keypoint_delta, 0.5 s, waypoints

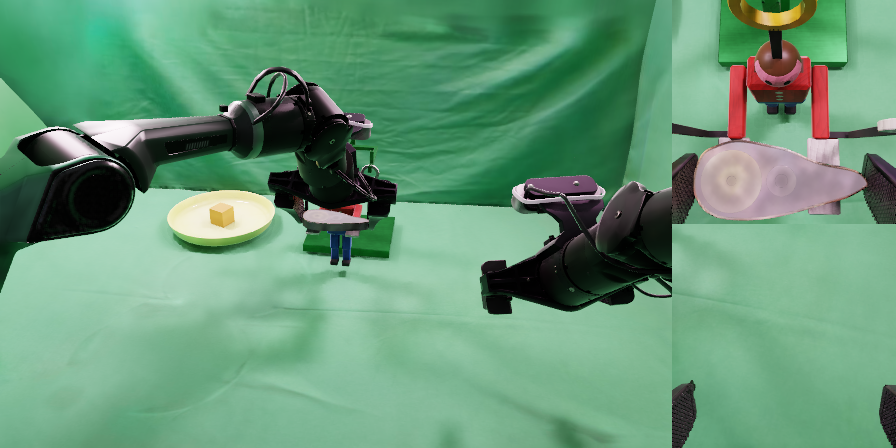R 219 382 559, -8 72 69, 99 0 12, 99. L 0 385 745, 6 86 51, 99 3 -17, 92. Camera 511, 0 47 88, 100 0 0

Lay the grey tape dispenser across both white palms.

R500500501496500499505501500 L500502500497497502506499501
